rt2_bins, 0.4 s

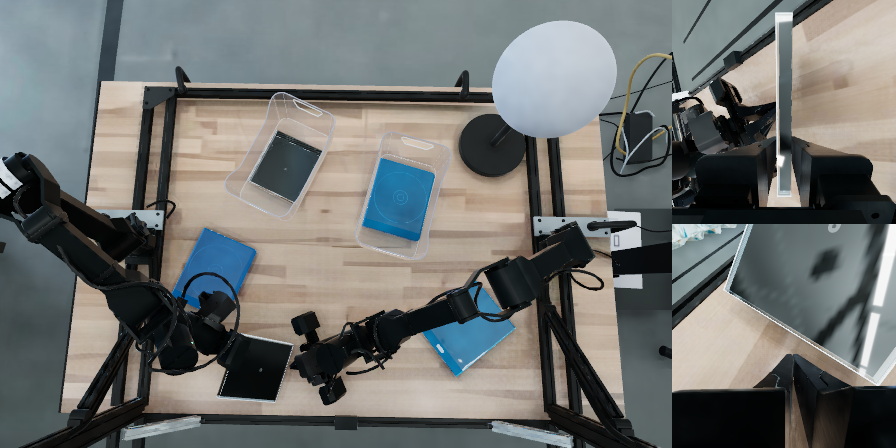R -261 111 10, -33 75 -57, 91 41 0, 0. L -225 208 107, -31 -62 -72, 22 69 -69, 10. Camera -146 25 1012, 20 0 -98, 2 -100 0

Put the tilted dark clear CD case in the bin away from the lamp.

0 129 128 130 129 128 128 255 160 136 155 133 131 162 255
